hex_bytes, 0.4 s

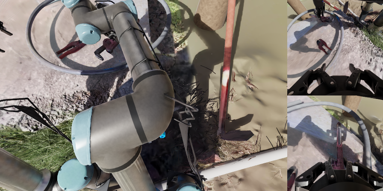R -221 588 608, 20 94 27, 81 0 -59, 50. L -698 472 519, 34 94 8, -17 14 -97, 88. Camera 1033, -10 90 41, 99 11 0

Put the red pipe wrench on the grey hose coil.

7E4807834800800800E36800800800800800800000
